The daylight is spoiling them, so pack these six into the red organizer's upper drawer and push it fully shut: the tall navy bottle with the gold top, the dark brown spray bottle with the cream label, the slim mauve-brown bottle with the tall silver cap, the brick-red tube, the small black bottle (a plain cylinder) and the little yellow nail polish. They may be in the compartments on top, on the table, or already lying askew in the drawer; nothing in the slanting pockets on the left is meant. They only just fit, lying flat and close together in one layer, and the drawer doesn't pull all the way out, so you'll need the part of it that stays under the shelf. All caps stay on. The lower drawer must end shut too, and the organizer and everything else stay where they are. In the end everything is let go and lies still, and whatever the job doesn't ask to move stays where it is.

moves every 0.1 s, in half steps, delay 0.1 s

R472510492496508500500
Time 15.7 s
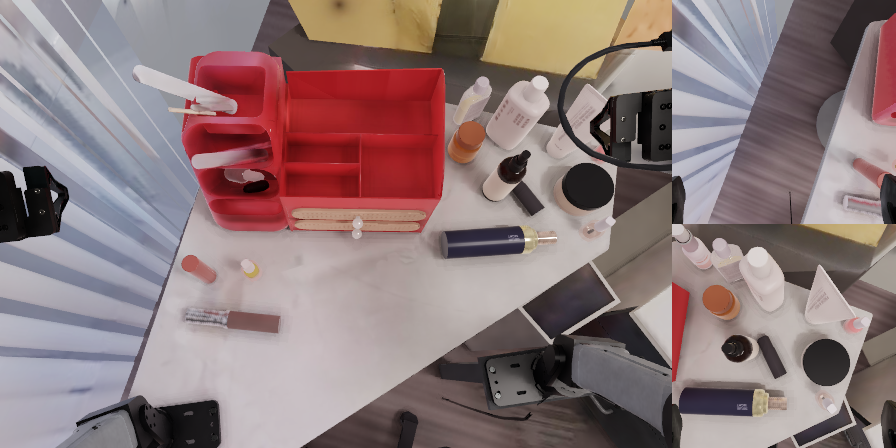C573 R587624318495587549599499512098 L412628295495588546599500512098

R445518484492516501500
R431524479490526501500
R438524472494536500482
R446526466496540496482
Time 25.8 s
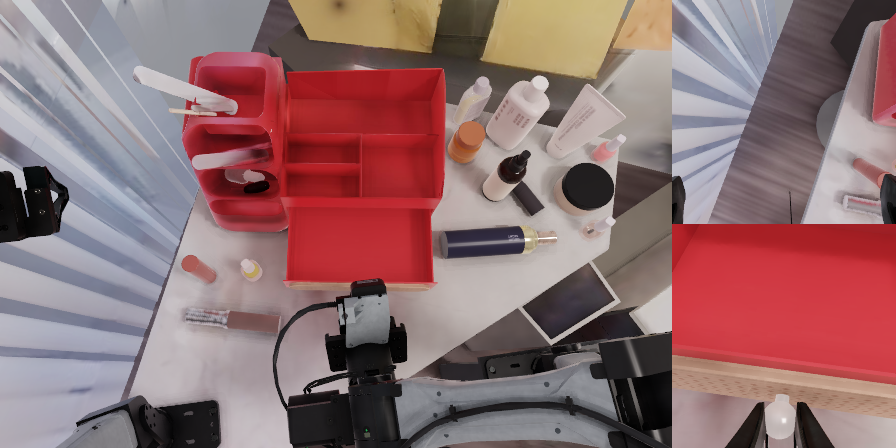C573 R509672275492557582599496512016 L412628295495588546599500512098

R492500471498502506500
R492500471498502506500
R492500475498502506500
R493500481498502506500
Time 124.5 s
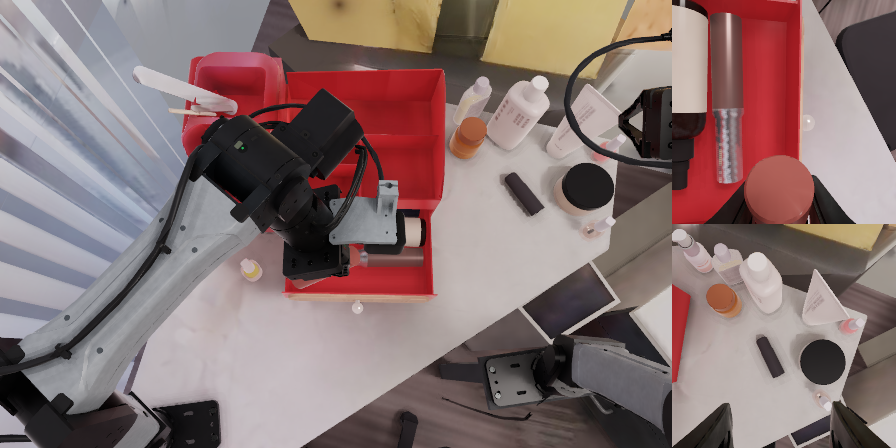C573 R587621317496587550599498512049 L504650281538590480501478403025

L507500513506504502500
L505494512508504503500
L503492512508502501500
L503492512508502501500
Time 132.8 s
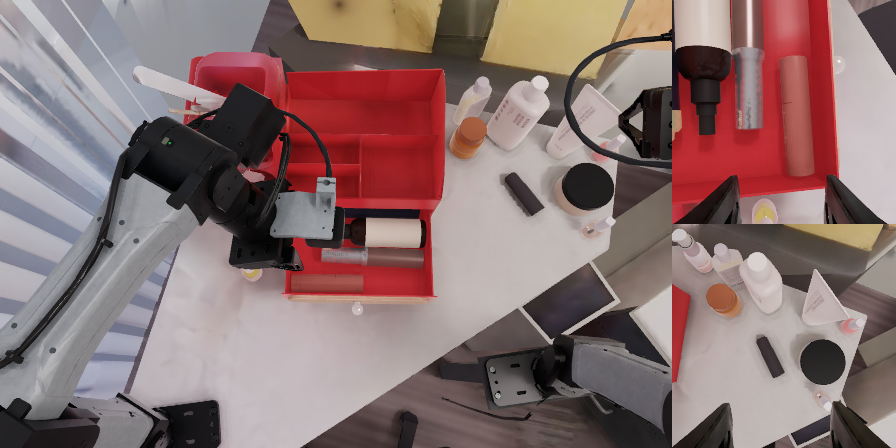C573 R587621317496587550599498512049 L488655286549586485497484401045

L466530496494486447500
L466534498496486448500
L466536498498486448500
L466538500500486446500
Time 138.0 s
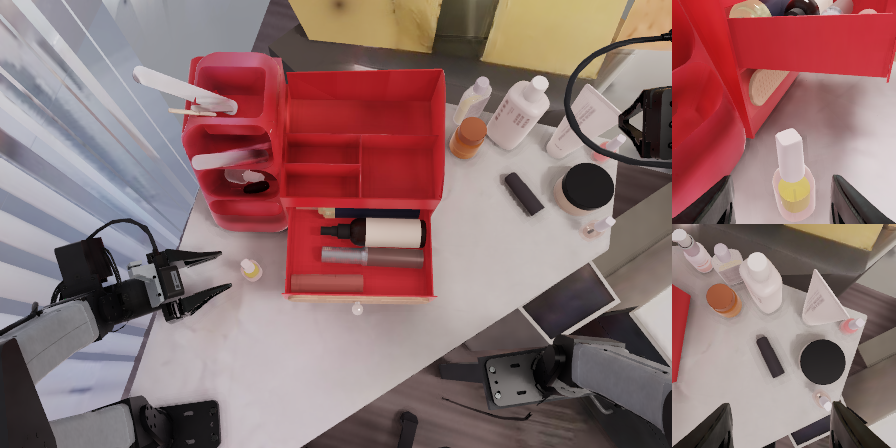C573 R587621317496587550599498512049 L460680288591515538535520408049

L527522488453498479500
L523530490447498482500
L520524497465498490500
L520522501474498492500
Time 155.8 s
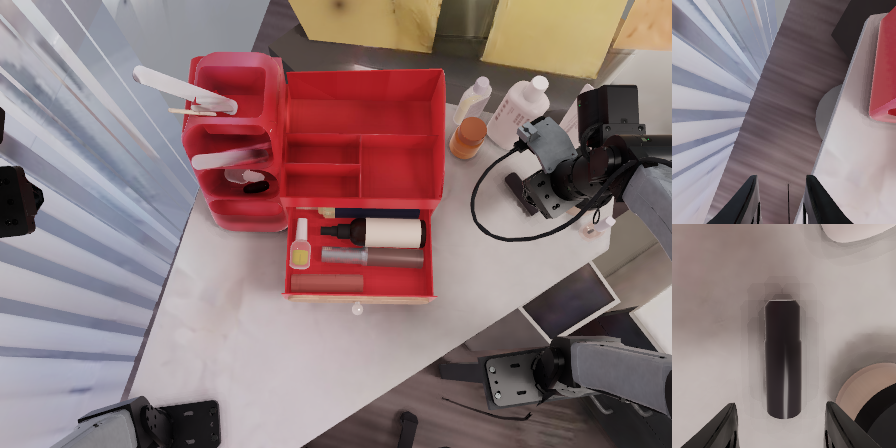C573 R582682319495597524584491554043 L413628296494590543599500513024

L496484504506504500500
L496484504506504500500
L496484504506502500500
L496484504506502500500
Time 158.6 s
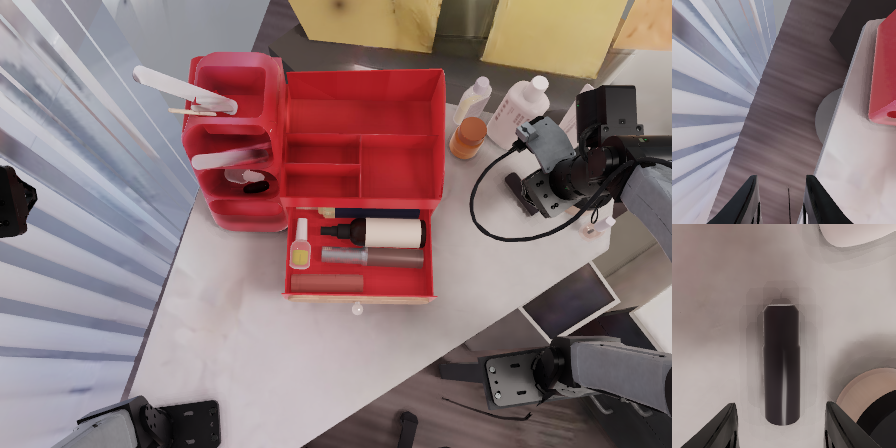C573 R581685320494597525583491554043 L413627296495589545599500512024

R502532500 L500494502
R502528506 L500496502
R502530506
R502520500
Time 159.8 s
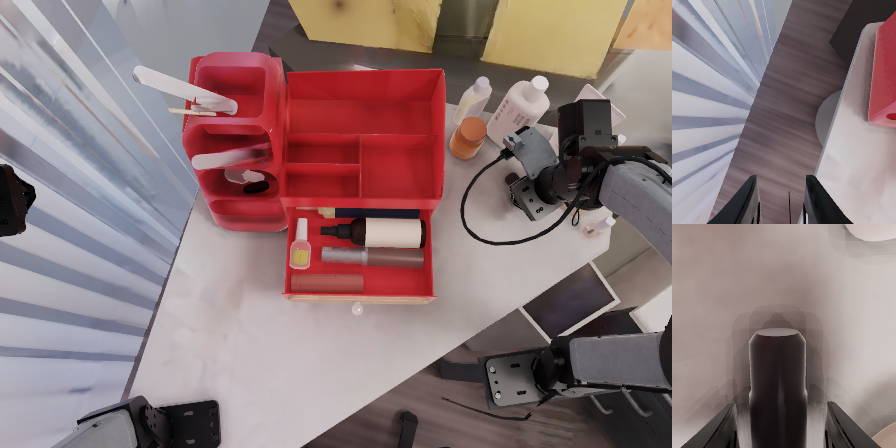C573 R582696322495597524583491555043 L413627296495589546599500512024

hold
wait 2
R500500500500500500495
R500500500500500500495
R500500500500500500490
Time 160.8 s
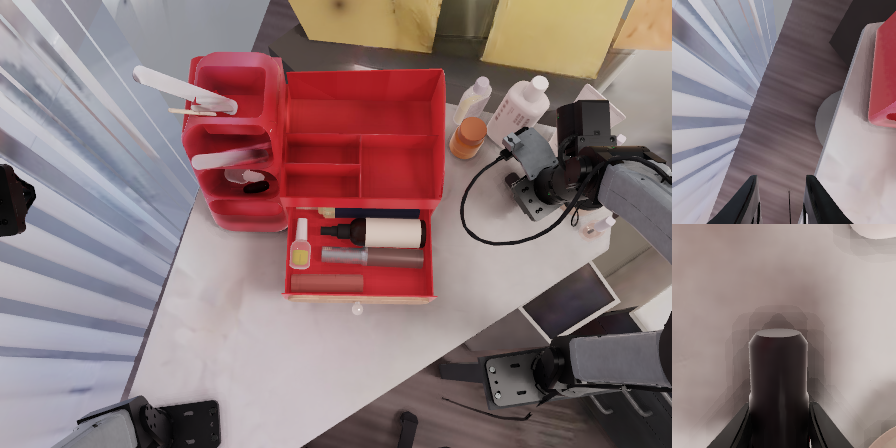C573 R582696322495597524583491555026 L413627296495589546599500512024

R500500500500500500490
R500500500500500500495
R500500500500500500495
R496466498500500502495
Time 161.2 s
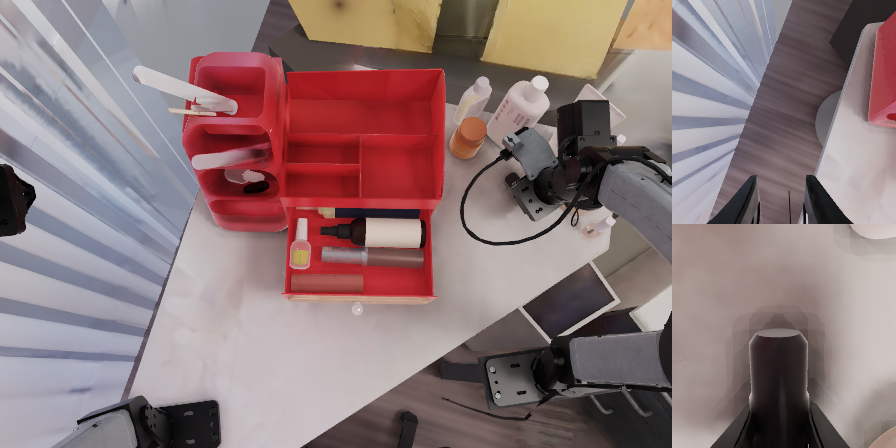C573 R582696322495597524583491555025 L413627296495589546599500512024

R494434496500500502505
R469402484503488508500
R443376488515478515500
R420374474516468523500
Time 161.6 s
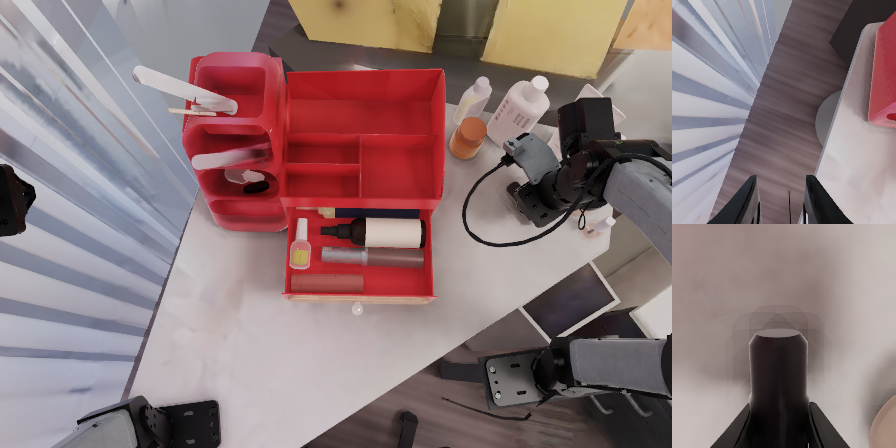C573 R578688315493598516581496559025 L413627296495589546599500512024

R410382462512464527500
R407390451508460529500
R405390447508460529500
R404392443508458527500
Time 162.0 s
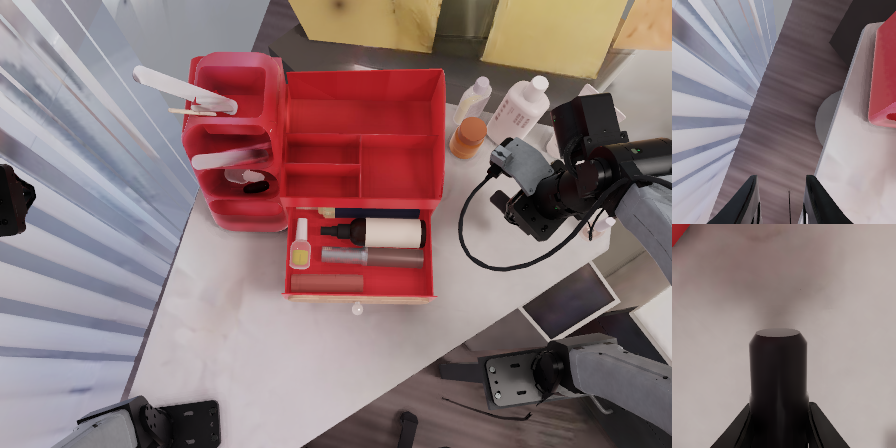C573 R565673304480597511567505574025 L413627296495589546599500512024

R402392439506456526500
R412406446504460522500
R419418454503464518500
R429428459501468516500
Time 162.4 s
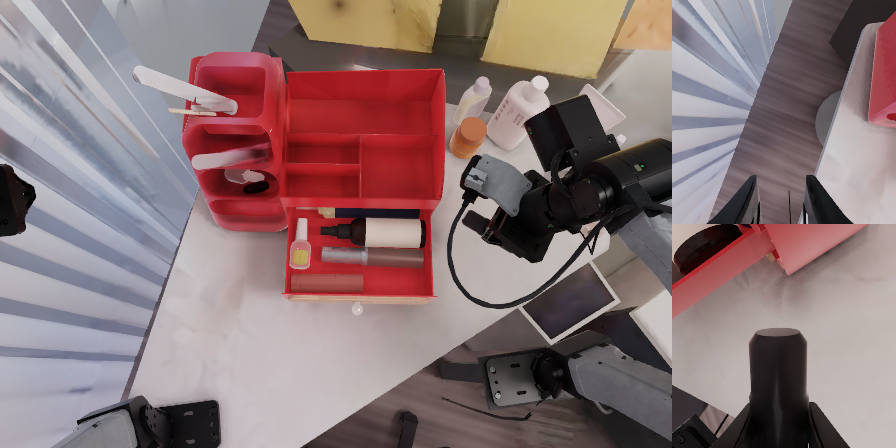C573 R552661294471596504547511588025 L413627296495589546599500512024

R426438463499468512500
R420450464497468508500
R428462471496474506500
R428478473494476504500
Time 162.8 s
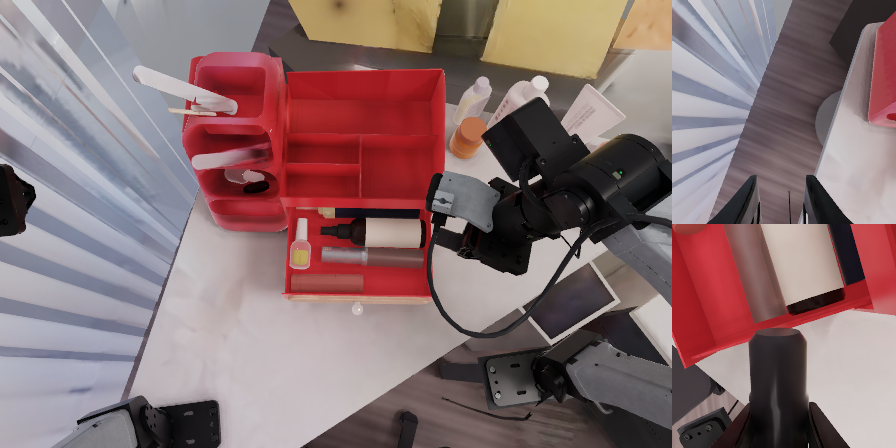C573 R540655287470595496527513595025 L413627296495589546599500512024

R428490475494476502500
R429496477494476500500
R443502484494482502500
R455504491496486504500
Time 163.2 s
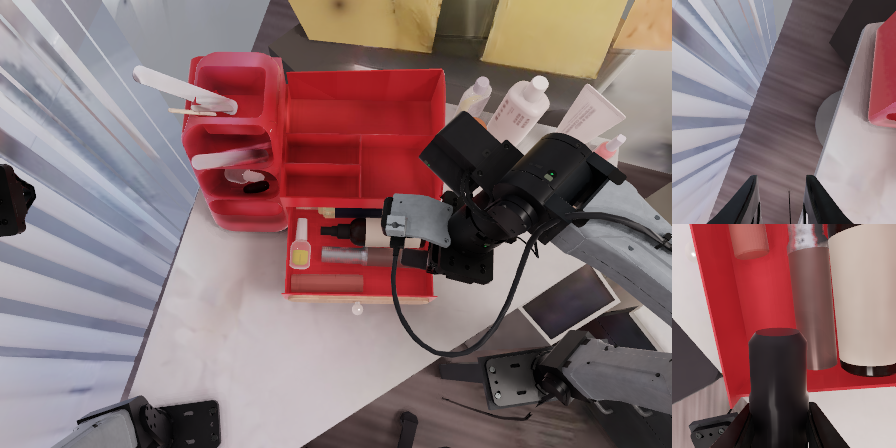C573 R530658282475596487513517598025 L413627296495589546599500512024

R464504494498490504500
R468502492498490506500
R472498492498492506500
R476498494496494504500
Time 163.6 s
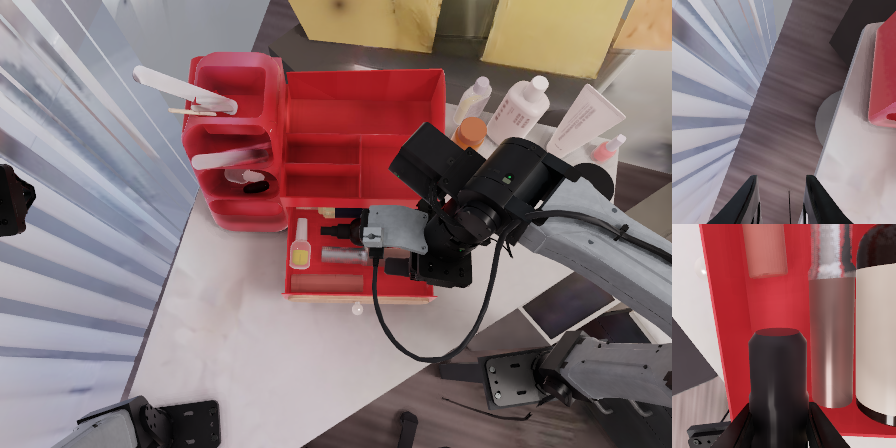C573 R527661281477596485508518598025 L413627296495589546599500512024

R476500494496494504500
R476498494498494506500
R476496494497492508500
R478496494498492506500
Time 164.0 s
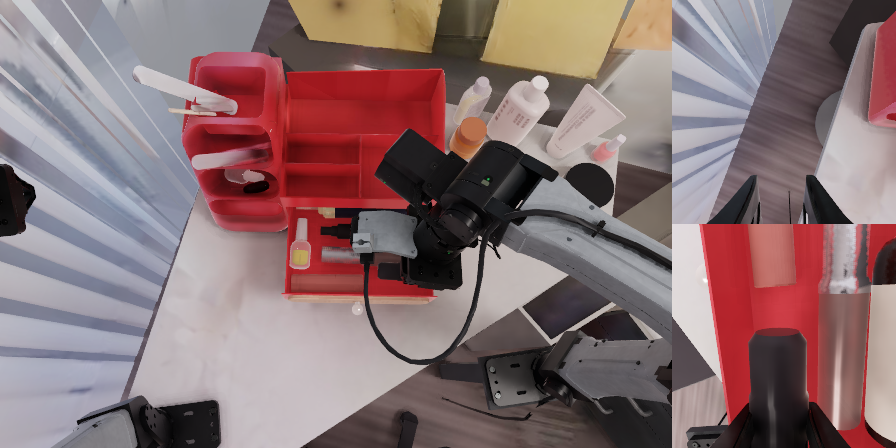C573 R525663280479596483505519598025 L413627296495589546599500512024

R482494495498494506500
R484490497497496508500
R488486499499498508500
R488486499499500508500
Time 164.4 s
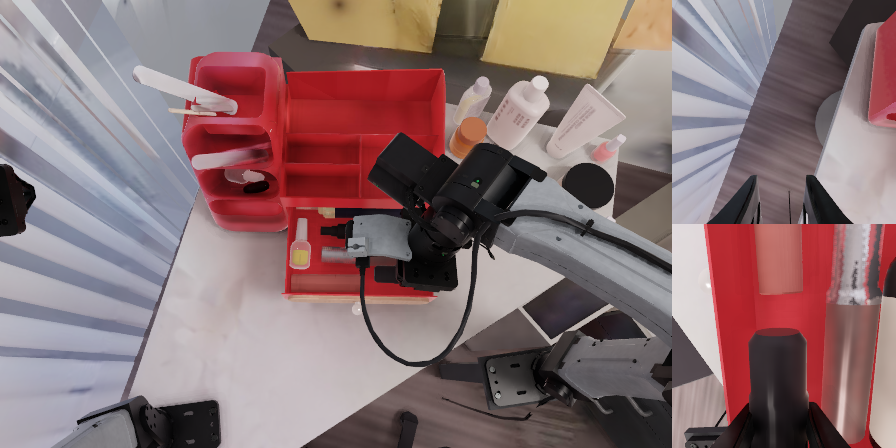C573 R524664280480596482503519598025 L413627296495589546599500512024

R488486499497500508500
R488486499497500508500
R490486499497500508500
R490486499497500508500
R490486499497500508500
R490486499498500506500
R490486499500500506500
R490486499500500506500
R492488501500500506500
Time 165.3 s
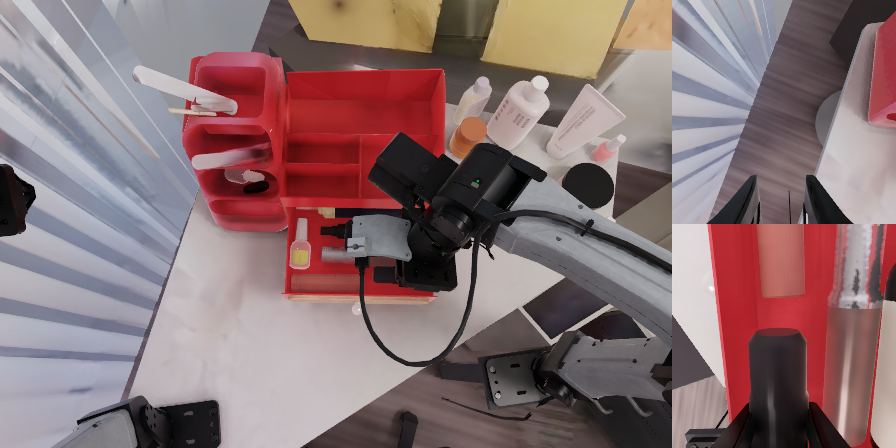C573 R524664280480596481503520598025 L413627296495589546599500512024

R492488501500500506500
R492488501500500506500
R492488499
R492488499
R492488501
R492488501
R492488501
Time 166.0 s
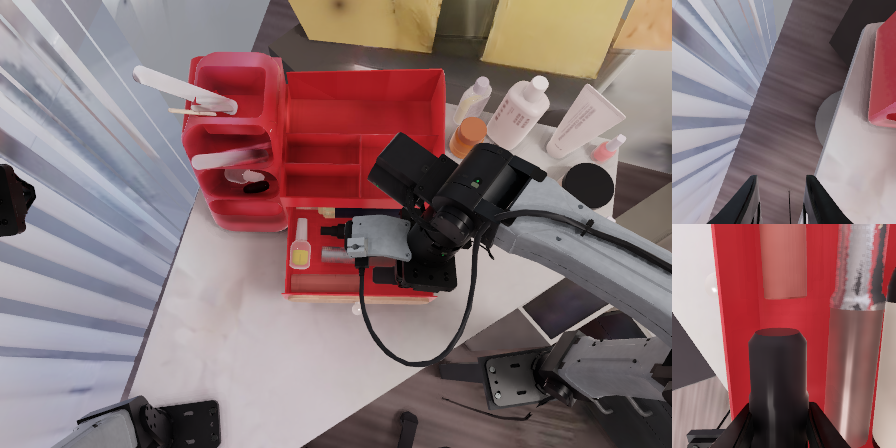C573 R523664279479596481503521598025 L413627296495589546599500512024

R494488504
R494488504
R492488501
R492488501
R492488501
R494488504
R494488504
R492502501502500502500
R490512499500498500500
R492514497
R498522496
R502526496
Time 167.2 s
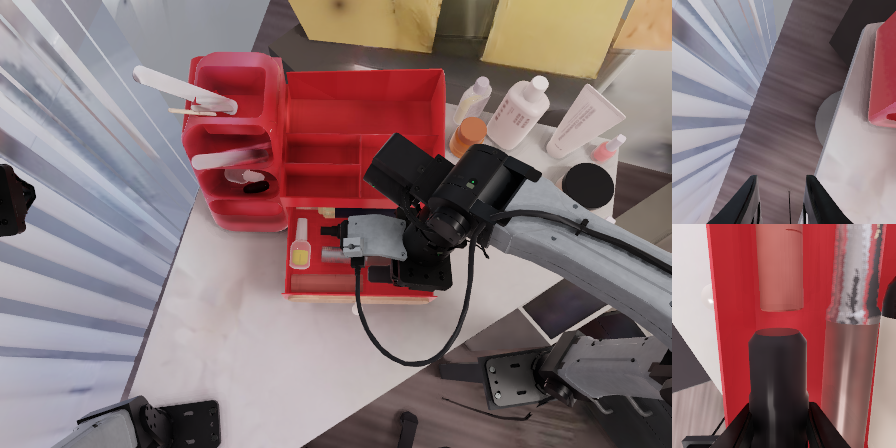C573 R522665280478596482502519598025 L413627296495589546599500512024

R504528494
R504522494
R504522494
R504522494
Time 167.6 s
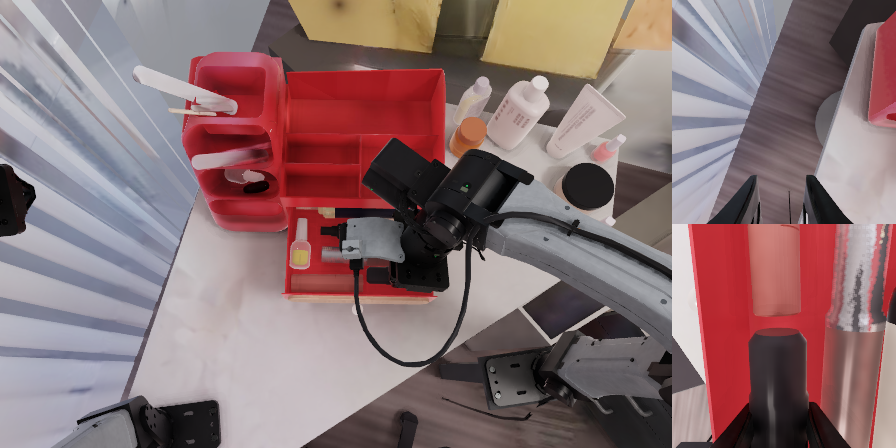C573 R521668280478596482502519598025 L413627296495589546599500512024

R504526494
R504520494
R504514494
R504510494
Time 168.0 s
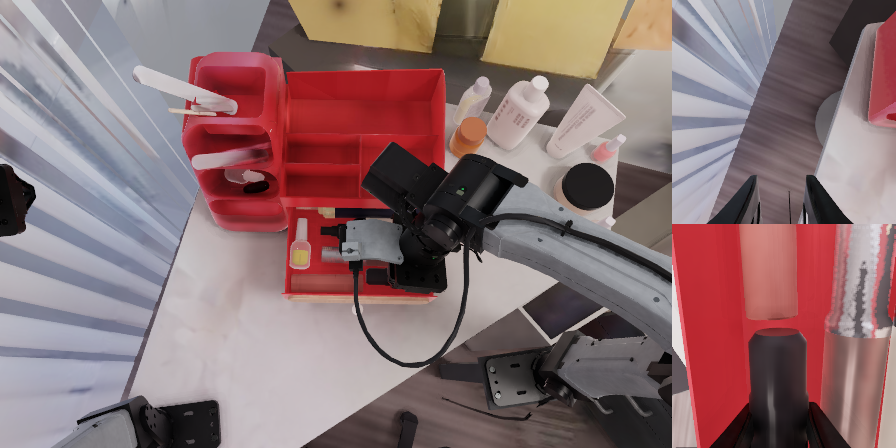C573 R522670280478596481502520598025 L413627296495589546599500512024

R504508494
R504508494
R504508494
R504508494
R504508494
R504506496
R502504498
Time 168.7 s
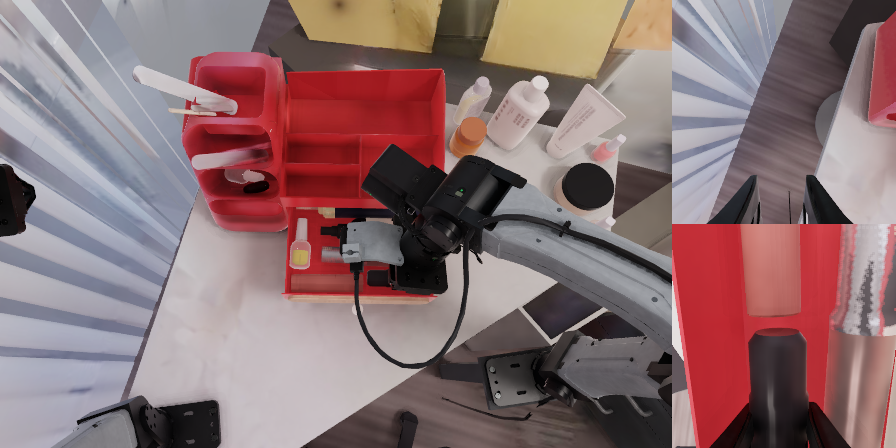C573 R522671279479596481502520598025 L413627296495589546599500512024

hold
hold
R500502498500502500514
R500502500500502500507
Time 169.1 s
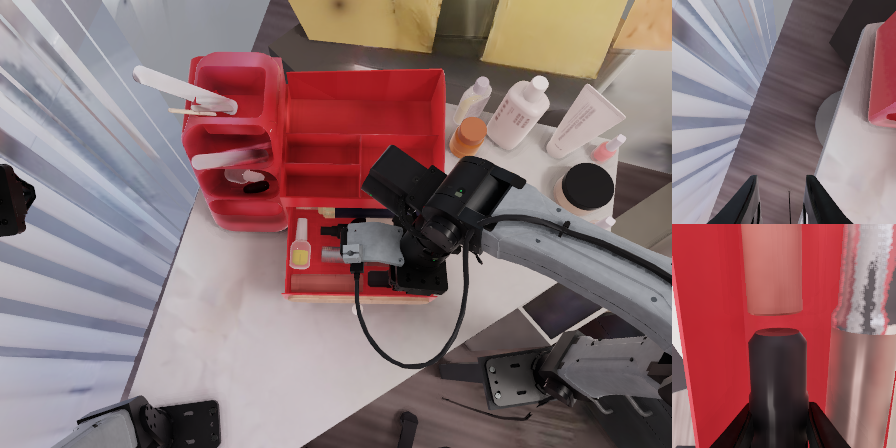C573 R522671279479596481502520598030 L413626296495589546599500512024

hold
hold
hold
hold
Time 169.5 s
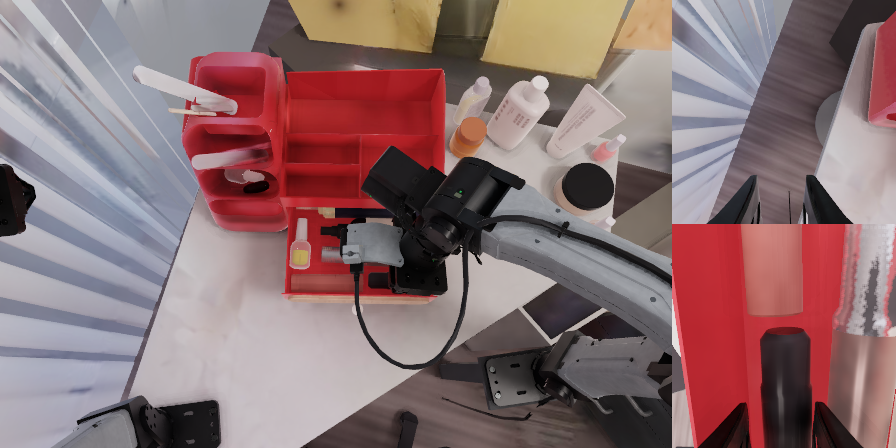C573 R522671279479596481502520598032 L413626296495589546599500512024

hold
R510466507
R517432513
R505412514508510499500
R489410517516522501500
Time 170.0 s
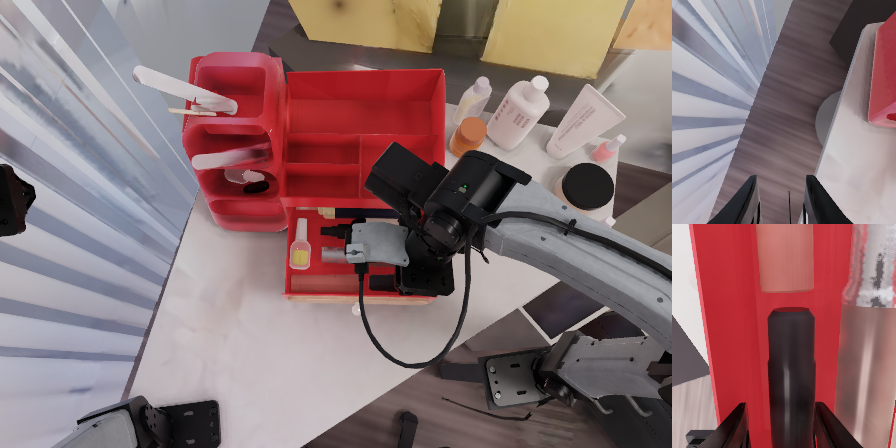C573 R524665279482596479504522597032 L413626296495589546599500512024

R485428507520534495500
R484440499523544492500
R484450495527550492500
R486454497528556494500
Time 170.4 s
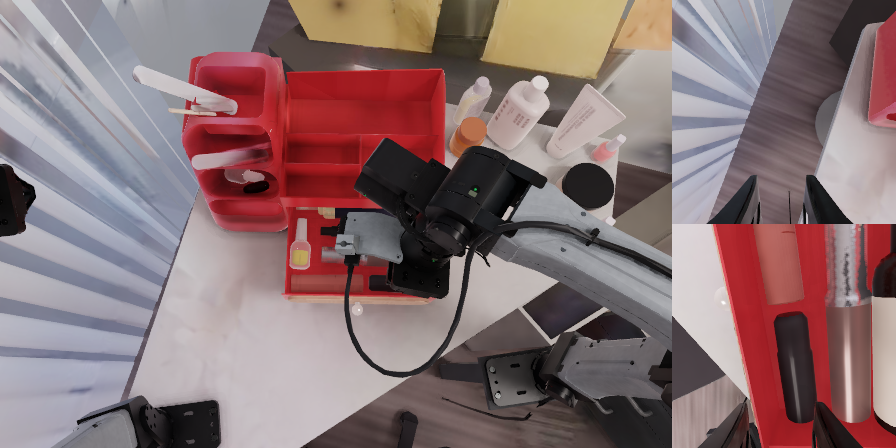C573 R521658277484598489520514597032 L413626296495589546599500512024

R488460499530558496500
R486462501532560498500
R484468503534560500500
R482470505536560504500
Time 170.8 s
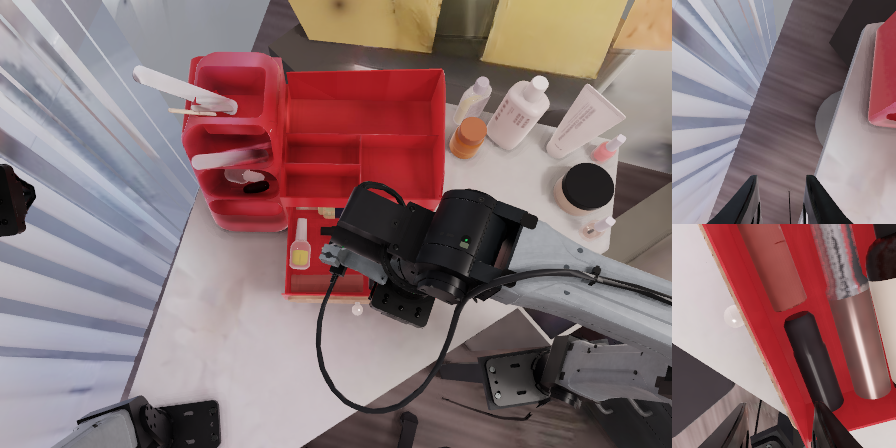C573 R518657273490599504542501591032 L413626296495589546599500512024

R479474509537560509505
R477478508537560511505
R477484508539558513505
R476492506539558515500
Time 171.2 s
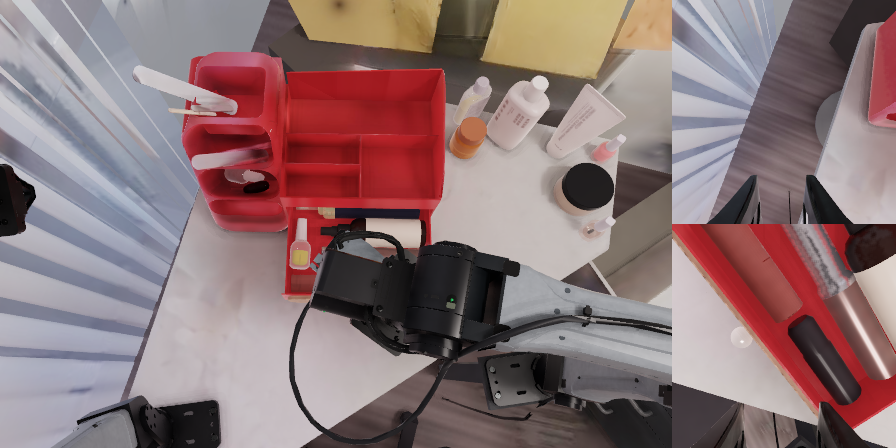C573 R515656270491597522563489577038 L413626296495589546599500512024

R478502506539556515500
R483510507539556515500
R487516507539556515500
R487516507541554519500
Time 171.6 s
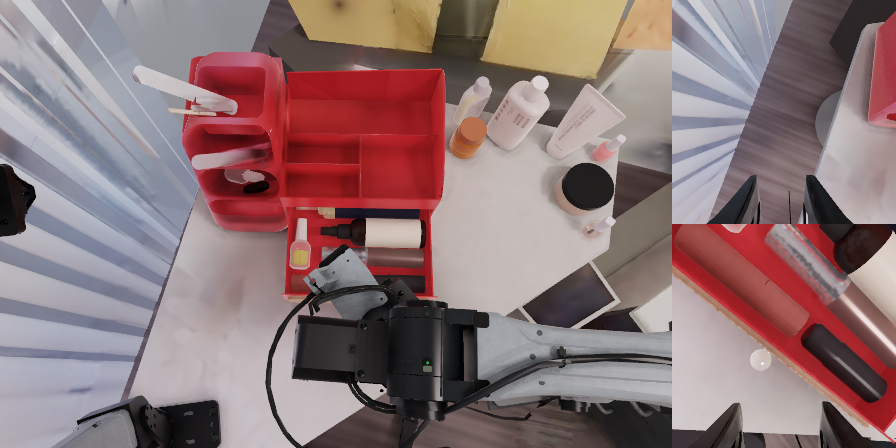C573 R511658267492592539579482558039 L413626296495589546599500512024

R487516507541554521500
R487516509542552525500
R489518511542550527500
R491518511544548529500
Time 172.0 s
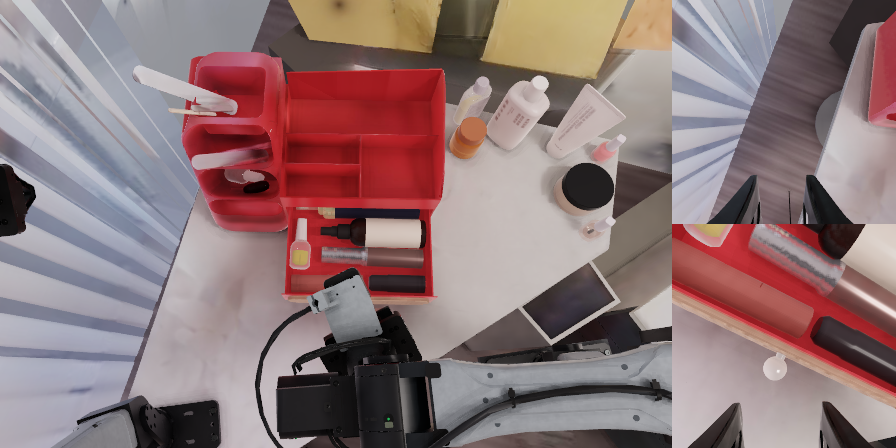C573 R509663265496584555591481536039 L413626296495589546599500512024

R495506516535536522500
R495504516532532524500
R495502516531528522500
R497506512531526520500
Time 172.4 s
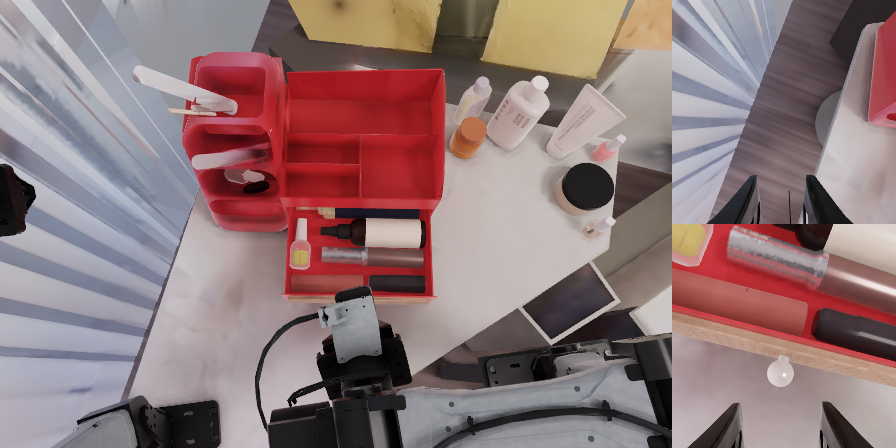C573 R509667264499576565597487518039 L413626296495589546599500512024

R497502514525518514500
R497498516525516516500
R499498516525516514500
R499504514525516514500
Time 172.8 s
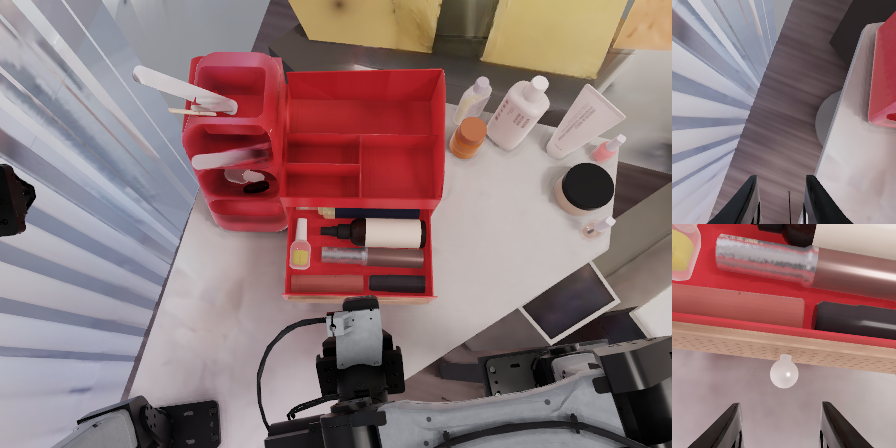C573 R508669264500570571599493507039 L413626296495589546599500512024

R501506512525518512500
R501500514523514510500
R497494512519508509500
R495488512516502507500
